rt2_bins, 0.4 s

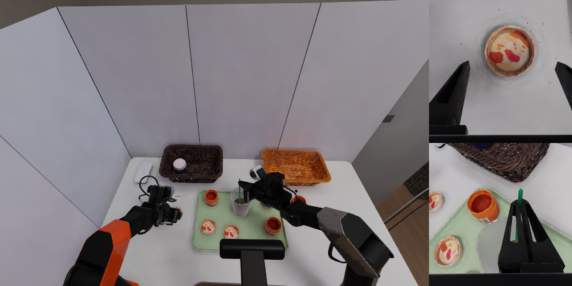R 386 -14 163, 64 66 -39, 64 -74 -20, 3. L 304 270 64, 49 -10 -87, -20 -98 0, 84. Camera -76 57 858, 70 4 -71, 4 -100 -2

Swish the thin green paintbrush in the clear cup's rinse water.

0 128 128 128 128 129 128 110 128 128 128 127 128 128 33
